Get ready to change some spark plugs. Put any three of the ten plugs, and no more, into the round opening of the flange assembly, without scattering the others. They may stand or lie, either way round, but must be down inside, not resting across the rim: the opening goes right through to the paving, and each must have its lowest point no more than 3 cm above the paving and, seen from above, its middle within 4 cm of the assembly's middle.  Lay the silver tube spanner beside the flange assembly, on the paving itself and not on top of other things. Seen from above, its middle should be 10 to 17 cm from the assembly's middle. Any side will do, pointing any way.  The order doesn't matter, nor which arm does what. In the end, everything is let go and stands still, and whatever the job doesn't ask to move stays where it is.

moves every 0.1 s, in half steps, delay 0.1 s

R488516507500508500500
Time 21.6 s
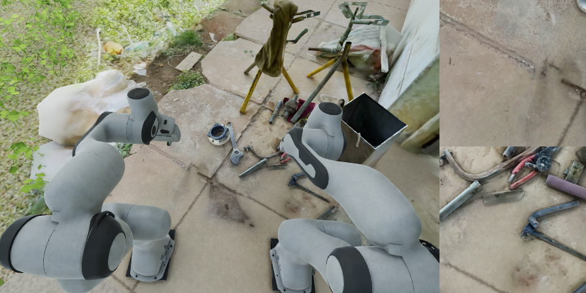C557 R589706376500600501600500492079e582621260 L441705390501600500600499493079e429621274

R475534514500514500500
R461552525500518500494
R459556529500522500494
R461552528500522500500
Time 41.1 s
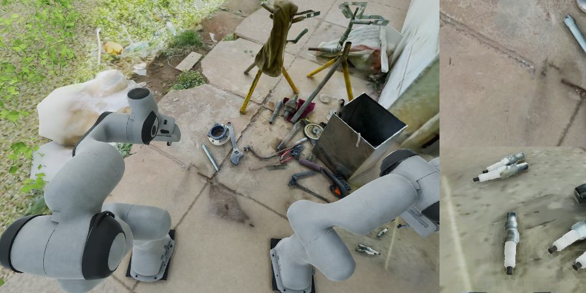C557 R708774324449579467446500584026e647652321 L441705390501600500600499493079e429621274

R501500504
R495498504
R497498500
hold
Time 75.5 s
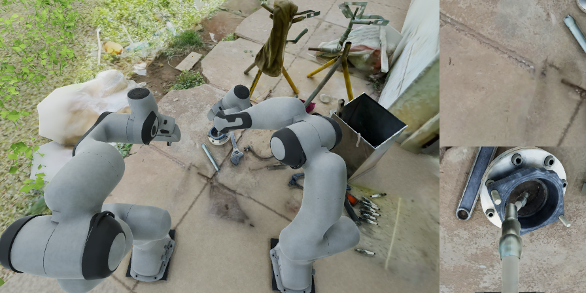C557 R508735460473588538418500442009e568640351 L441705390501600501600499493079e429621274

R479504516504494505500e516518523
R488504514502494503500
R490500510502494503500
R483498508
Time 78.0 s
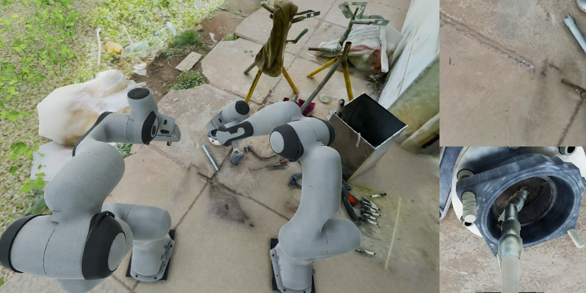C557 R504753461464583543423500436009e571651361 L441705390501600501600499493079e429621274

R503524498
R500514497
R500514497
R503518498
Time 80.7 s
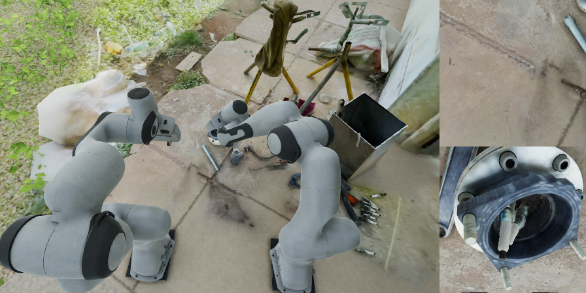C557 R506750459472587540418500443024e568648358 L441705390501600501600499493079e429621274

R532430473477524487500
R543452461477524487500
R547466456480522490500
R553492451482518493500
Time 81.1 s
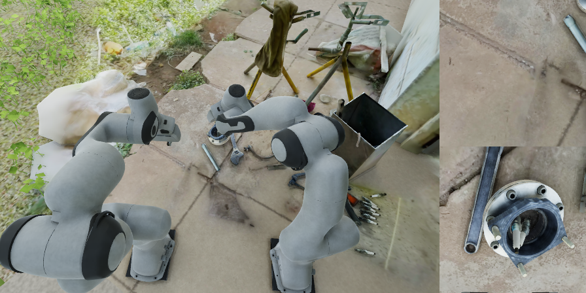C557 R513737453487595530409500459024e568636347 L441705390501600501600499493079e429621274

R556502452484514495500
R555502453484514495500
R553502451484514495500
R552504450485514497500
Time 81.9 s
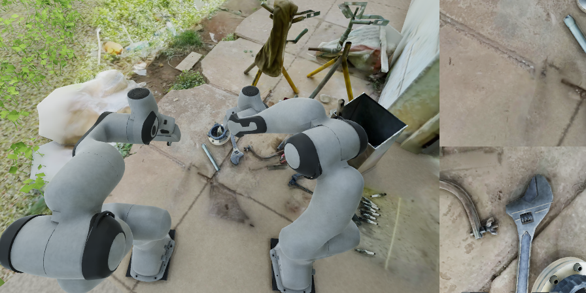C557 R536738434499600509402500481024e574626336 L441705390501600501600499493079e429621274

R552506450484514499500
R552506450484514499500
R552504453484514499500
R552506453487514500500
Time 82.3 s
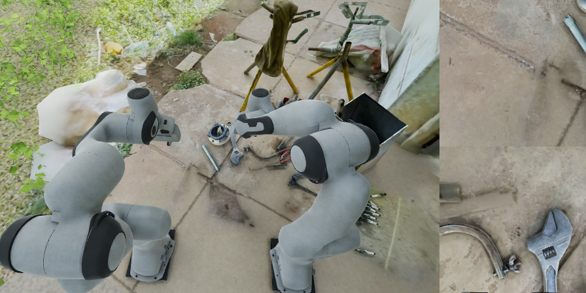C557 R548739424501600498400501492024e577623331 L441705390501600501600499493079e429621274

R551506451490514500500
R551506451491512502500
R552504450494512502500
R552504453497512502500
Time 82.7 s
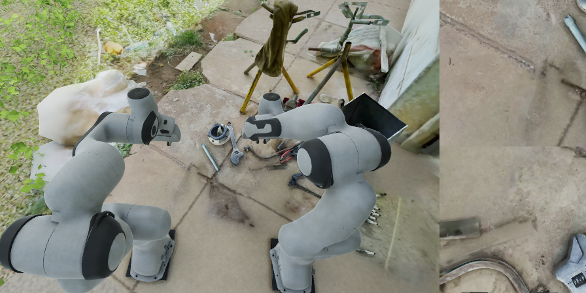C557 R559741415500600490400501503024e579621325 L441705390501600501600499493079e429621274

R553506451498510501500
R551508451498510501500
R552508453497512502500
R550506454497512502500
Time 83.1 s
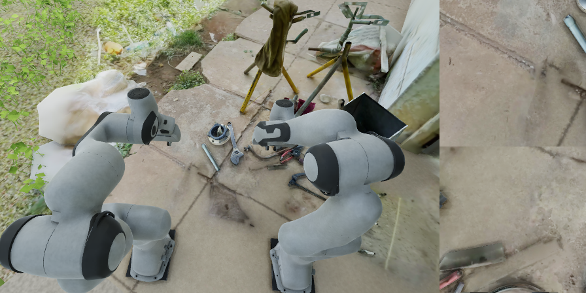C557 R570742405499599488401501512024e582618319 L441705390501600501600499493079e429621274

R550506454498510501500
R551506451498510501500
R552508453498510501500
R553506454498512501500
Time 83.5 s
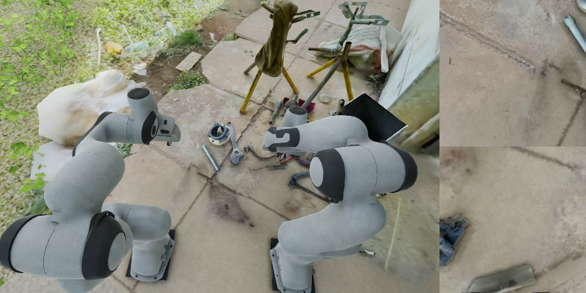C557 R582743396498599486402501521024e584616312 L441705390501600501600499493079e429621274

R550506454498512501500
R551506451497510502500
R552506453500510503500
R553506454498512501500
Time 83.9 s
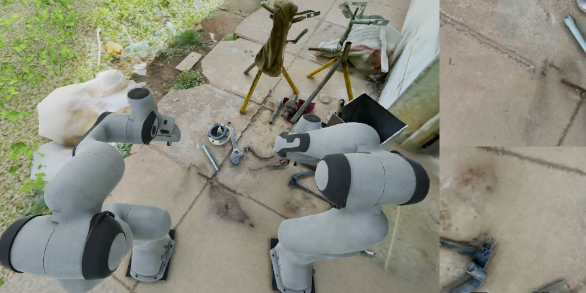C557 R593745386496599485404501530024e586615307 L441705390501600501600499493079e429621274

R552506453498512501500
R552506453497510502500
R553506454497510502500
R553506454498510501500
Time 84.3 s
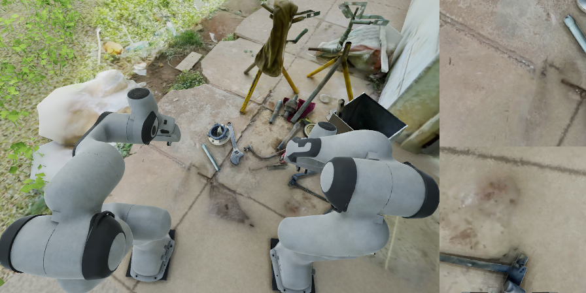C557 R604746377493598483408500539024e587615302 L441705390501600501600499493079e429621274

R552506453498512501500
R551506451498512501500
R551506451497512502500
R549506452497512502500
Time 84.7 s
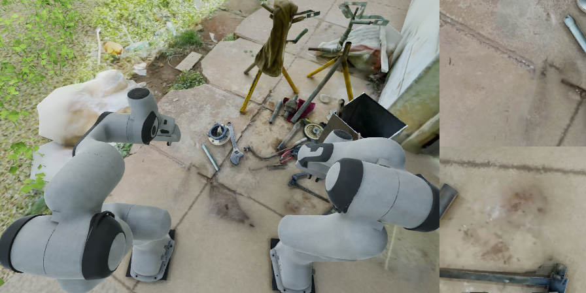C557 R615748368491598482412500547024e589614298 L441705390501600501600499493079e429621274

R549506452497514502500
R549504449498514501500
R548504448498512501500
R548504448498510504500
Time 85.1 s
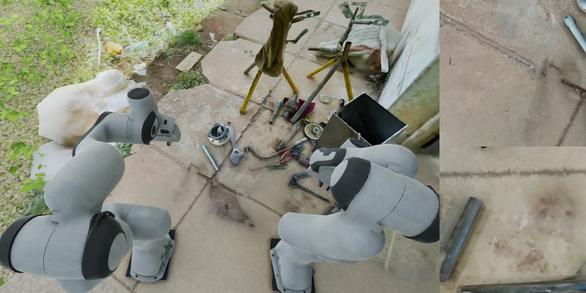C557 R626749358488598482418500557024e590614296 L441705390501600501600499493079e429621274

R545504450498510504500
R547504449498510501500
R545504447498508501500
R544504446498508501500
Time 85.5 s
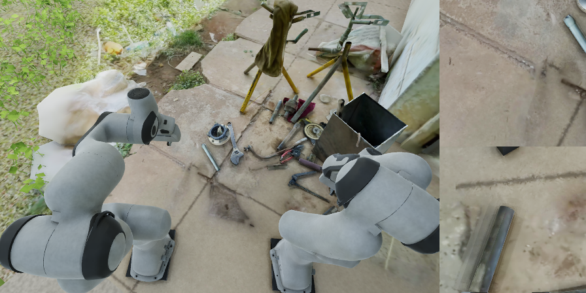C557 R636750347485597482423500564024e591614293 L441705390501600501600499493079e429621274

R543502444498510504500
R540502444496514505500
R540502444496516505500
R540504444494520505500
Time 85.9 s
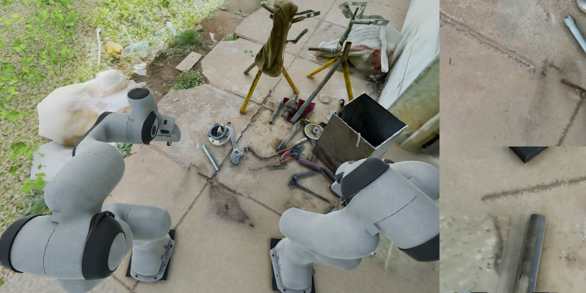C557 R645750335481596482430500571024e593615292 L441705390501600501600499493079e429621274

R538506445492526509500
R540508447493526510500
R542510450496526511500
R541514451496528511500
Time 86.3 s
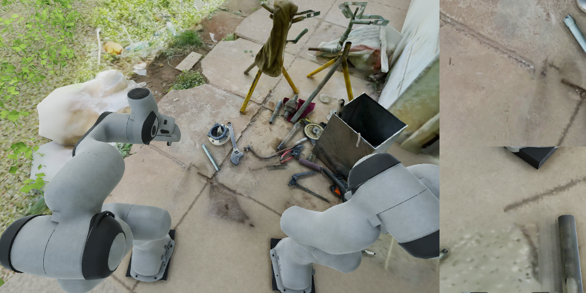C557 R654751324472594481445501583024e598615295 L441705390501600501600499493079e429621274

R541516451494530512500
R543520454495532514500
R544522456497532515500
R544522456498532514500
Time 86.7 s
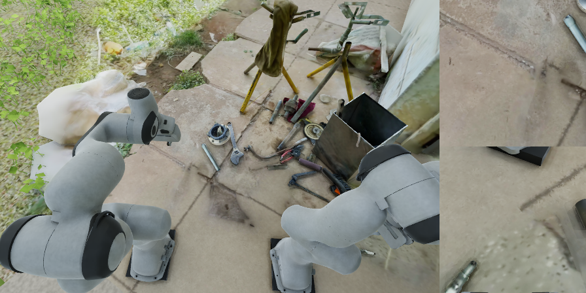C557 R663755313461591485466501594024e607618302 L441705390501600501600499493079e429621274

R544524459498532514500
R543526461500532513500
R545528460503530513500
R543532464503530513500
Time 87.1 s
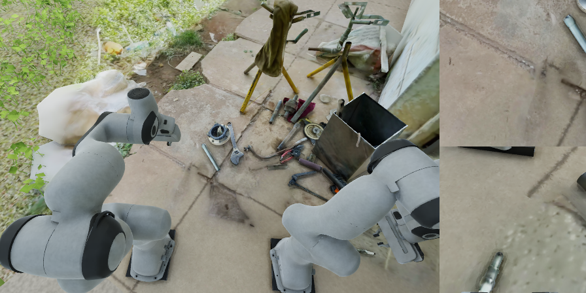C557 R672760303450586494491501600024e620624310 L441705390501600501600499493079e429621274

R537534469503528513500
R522524483503516508500
R515522491504512505500
R511520491502516506500
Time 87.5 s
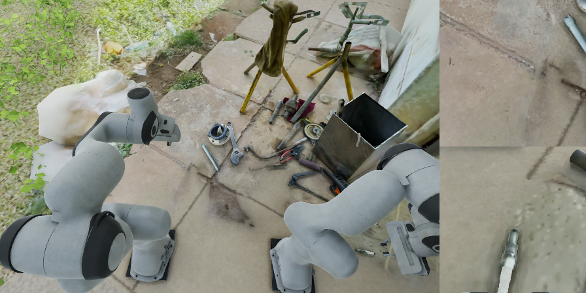C557 R679766297444583503507501600024e632633314 L441705390501600501600499493079e429621274

R515526486503516508500
R513524487503512508500
R509514498504508505500
R504510499502508503500e515508486
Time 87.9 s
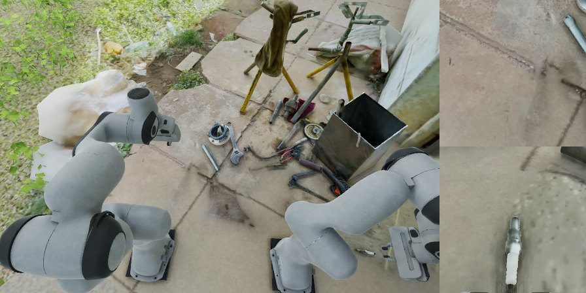C557 R681770293441580509517501598024e638638314 L441705390501600501600499493079e429621274

R504512499504508502500e513508485
R504514495504506502500
R506514495501506502500
R504514502502506503500
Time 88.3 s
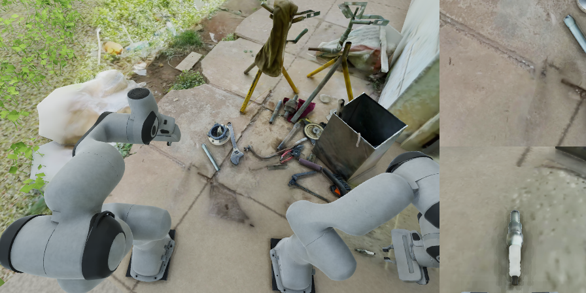C557 R682773292441579513522501597024e640639312 L441705390501600501600499493079e429621274

R502508503
hold
hold
R498500504
